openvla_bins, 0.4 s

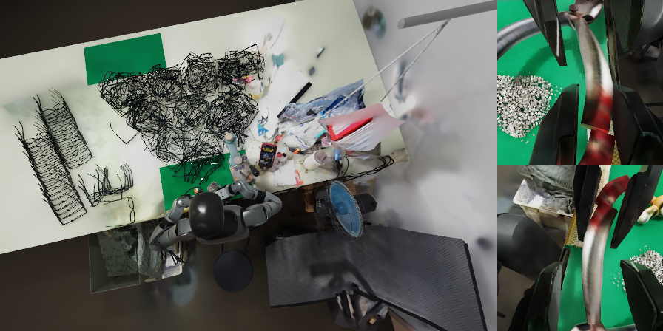R -165 172 1055, -74 44 51, -43 -89 14, 40. L -201 183 1057, 74 2 67, 17 96 -21, 19. Camera 1133, 0 -16 -99

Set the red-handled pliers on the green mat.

155 108 127 144 125 152 200 128 128 128 128 128 128 0
